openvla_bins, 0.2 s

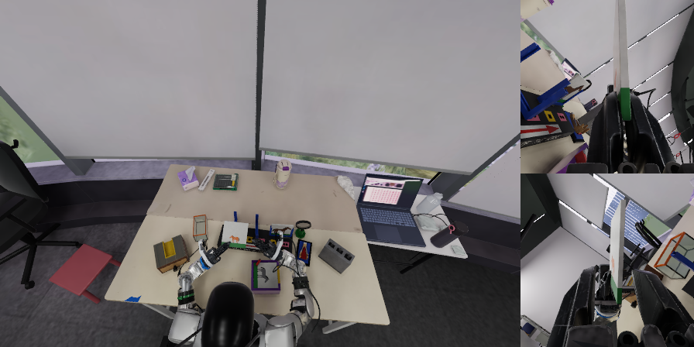R -26 286 871, -87 -49 0, -7 12 99, 29. L -135 297 869, 78 -61 16, 9 -14 -99, 5. Camera 1019, 3 -67 -74

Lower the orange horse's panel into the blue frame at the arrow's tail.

128 128 128 128 128 128 95 129 128 128 128 129 129 0
